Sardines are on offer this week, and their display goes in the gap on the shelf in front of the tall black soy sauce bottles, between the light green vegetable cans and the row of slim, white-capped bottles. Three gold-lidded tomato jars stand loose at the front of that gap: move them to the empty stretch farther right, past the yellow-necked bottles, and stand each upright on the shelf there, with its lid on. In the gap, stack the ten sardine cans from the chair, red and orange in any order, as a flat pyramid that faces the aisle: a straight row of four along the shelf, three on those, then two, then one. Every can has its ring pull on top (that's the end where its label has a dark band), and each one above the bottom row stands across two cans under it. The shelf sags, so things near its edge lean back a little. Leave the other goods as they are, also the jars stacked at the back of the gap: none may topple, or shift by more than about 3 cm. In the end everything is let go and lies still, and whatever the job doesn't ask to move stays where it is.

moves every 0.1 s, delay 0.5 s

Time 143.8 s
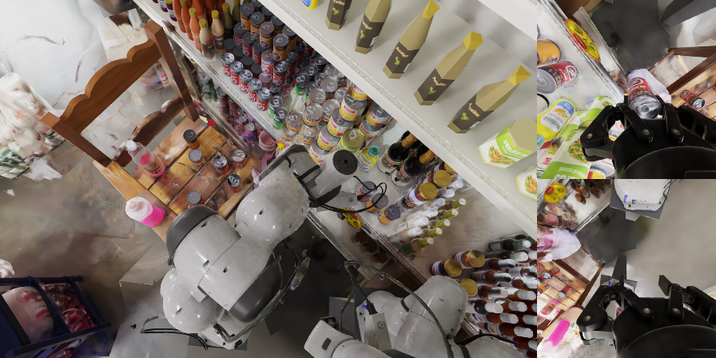C573 R538724208492600499513500401072e655677171 L547778325493599509402495480056e484642254

L553515519500494501490
L542514518500497501490
L539515520
L536514520
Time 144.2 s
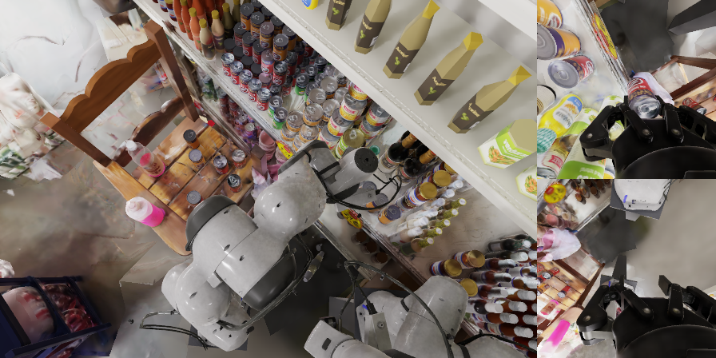C573 R538724208492600499513500401072e655677171 L559779327491599508405494468056e491646259

L533512519
L531513516
L527514514
L524514511
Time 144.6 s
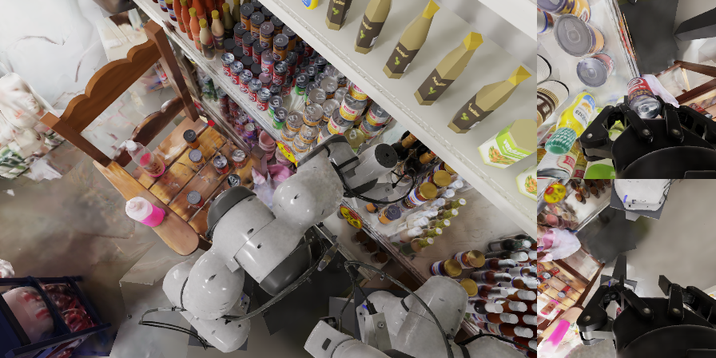C573 R538724208492600499513500401072e655677171 L571782330490599508408493462056e498652265

L520513510
L516511508
L512511506
L509512504
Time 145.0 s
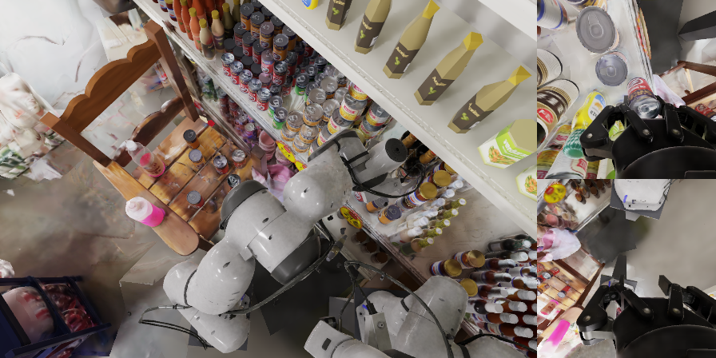C573 R538724208492600499513500401072e655677171 L579784335490599507408493462056e503658269

L507513503
L507514502
L507512502
L507509502
